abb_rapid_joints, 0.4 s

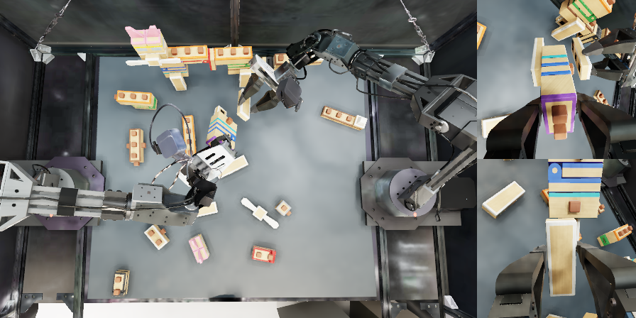R joints -49 21 9 63 70 -155, 217 -32 140, -51 69 -51, 42 72 55, 31. L joints -6 10 12 55 69 -155, 118 31 173, 72 -21 -66, 37 -70 62, 31. Camera 0 0 850, 11 -2 -99, 0 -100 2
T_ROB_R: MoveAbsJ [-48.7,21.2,8.6,63.5,70.1,-154.7], vmax, fine, tool0;
T_ROB_R: g_MoveTo 30.6;
T_ROB_L: MoveAbsJ [-6.4,10.1,12.2,54.9,69.4,-155.5], vmax, fine, tool0;
T_ROB_L: g_MoveTo 31.2;

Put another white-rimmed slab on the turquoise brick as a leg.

T_ROB_R: g_MoveTo 0.0;
T_ROB_L: MoveAbsJ [-5.5,13.8,10.4,55.4,69.4,-156.3], vmax, fine, tool0;
T_ROB_L: g_MoveTo 0.0;
